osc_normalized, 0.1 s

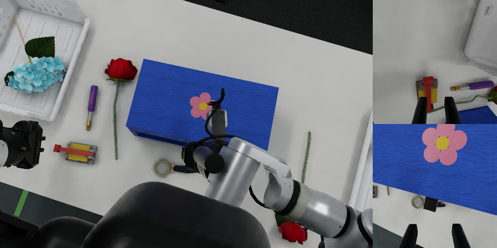R 275 -18 207, 21 26 -94, 31 -93 -19, 46. L 174 414 109, 23 -10 -97, 96 16 21, 24. Camera 168 -9 1071, 19 6 -98, 30 -95 0

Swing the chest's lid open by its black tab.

[-0.020, 0.020, -0.036, -0.051, -0.025, -0.057, 0.00, 0.000, 0.000, 0.000, 0.000, 0.000, 0.000, 0.47]
